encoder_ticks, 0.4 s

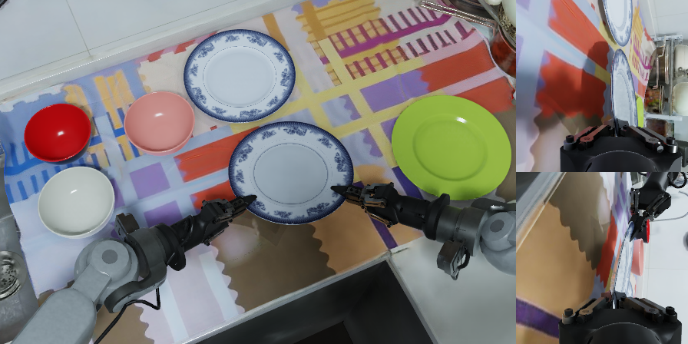R joints -11 9 -77 96 -29 7 33, 459 -274 55, 72 59 -35, 27 23 94, 6. L joints 17 -60 46 -76 -131 27 0, 499 -130 57, 25 -90 -36, 9 -35 93, 6. Camera 132 12 1004, 39 -16 -90, -39 -92 0
1922,2151,1168,3137,1717,2125,2427,6,2239,1365,2567,1183,559,2351,2044,6

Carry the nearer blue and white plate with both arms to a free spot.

1897,2174,1153,3210,1716,2023,2413,0,2249,1455,2596,1129,562,2353,2093,0
